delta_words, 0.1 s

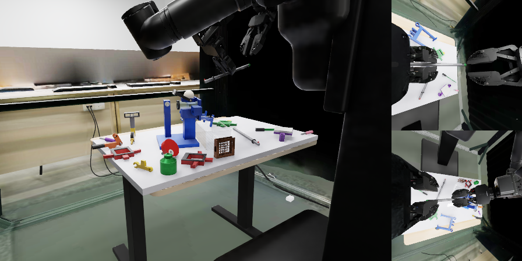R 222 -34 1118, -39 86 -32, -58 4 81, 28. L 134 42 1074, 48 71 51, 62 13 -78, 12. Camera 313, 0 26 96, 100 0 0

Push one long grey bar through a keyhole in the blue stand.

R right 0 tipaway 0 open 1 L right 5 up 4 away 5 tipaway 1 close 12
